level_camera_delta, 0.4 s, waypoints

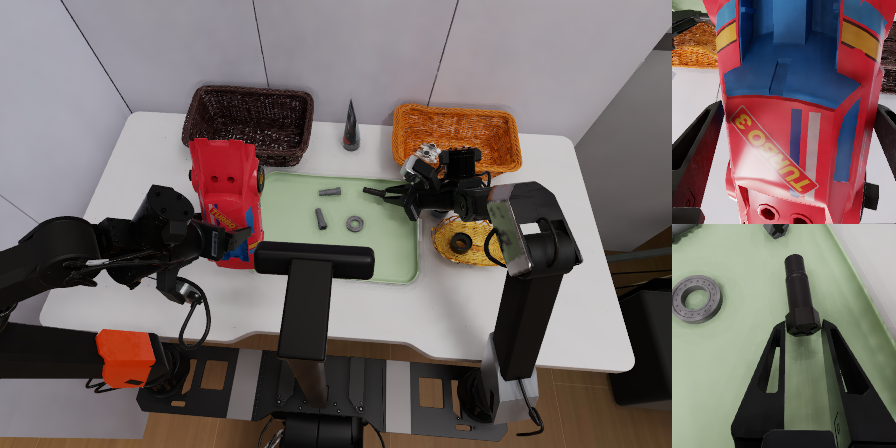R 124 754 500, -78 51 36, 42 1 91, 21. L -185 575 321, 37 67 65, -92 17 35, 90. Camera 799, 0 87 49, 100 -1 0

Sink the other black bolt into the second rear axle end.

R422383446533480502484 L500500500500500500460
